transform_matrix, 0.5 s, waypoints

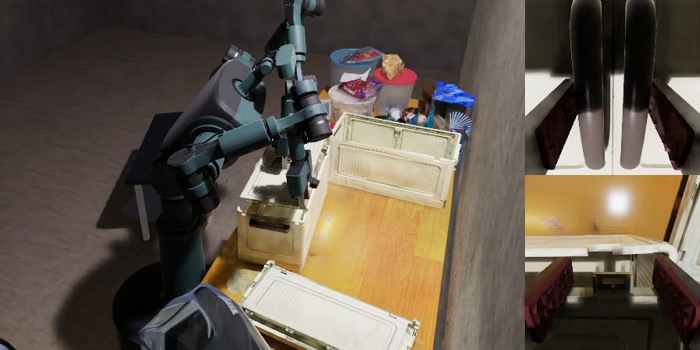R 498 -80 266, 16 -3 -99, -18 -98 0, 47. L 426 123 278, 0 1 -100, 17 99 1, 37. Base. Head 0 75. Camera 518 -1414 1272, -9 82 -56, 99 11 0
right matrix: 0.971 -0.176 0.162 0.498 -0.174 -0.984 -0.028 -0.080 0.164 -0.001 -0.986 0.266; gripper: 0.047
left matrix: -0.985 0.171 -0.001 0.426 0.171 0.985 0.010 0.123 0.002 0.009 -1.000 0.278; gripper: 0.037
base: 0.000 0.000 0.000
head: -0.001 1.310

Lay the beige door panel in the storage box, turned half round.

right matrix: 0.970 -0.172 0.169 0.502 -0.170 -0.985 -0.029 -0.082 0.172 -0.001 -0.985 0.273; gripper: 0.048
left matrix: -0.980 0.197 -0.003 0.425 0.196 0.980 0.010 0.124 0.005 0.010 -1.000 0.278; gripper: 0.000
